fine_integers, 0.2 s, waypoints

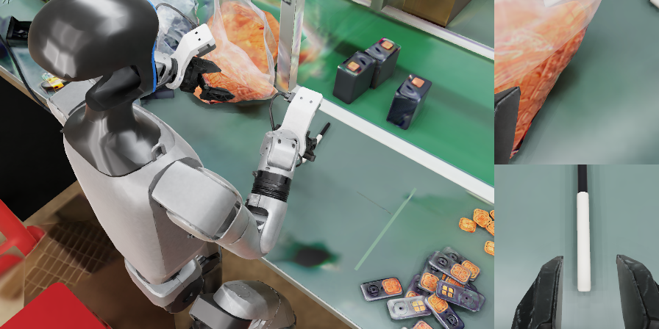R 360 -50 76, 76 17 -63, 22 -98 1, 29. L 303 140 152, 77 -35 -52, -41 -91 1, 83. Camera -194 -421 825, 44 43 -79, 70 -71 0
35964,-5008,7577,-27414,-3098,-13090,2934,30350,13985,15209,25147,-5385,14025,8301

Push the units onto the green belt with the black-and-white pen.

done
